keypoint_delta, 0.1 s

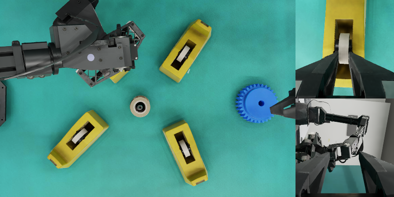R 241 489 -12, -97 -12 -22, 14 -99 -8, 37. L -94 637 113, -24 96 16, 71 7 70, 11. Camera 722, 0 100 2, 100 0 0

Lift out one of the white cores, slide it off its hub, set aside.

R500500500501496500499505500 L501454499500500495515502510
